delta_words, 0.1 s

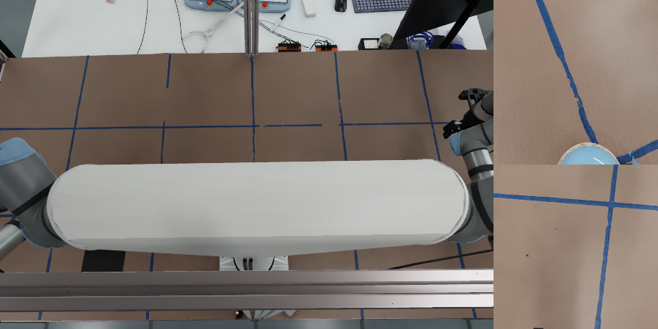R 776 1339 664, -7 100 -2, 99 7 10, 88. L -776 1479 406, -12 94 -32, -94 0 34, 62. Camera 1537, -1 92 38, 100 2 0

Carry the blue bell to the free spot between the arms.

L right 106 up 2 away 46 ccw 11 close 40
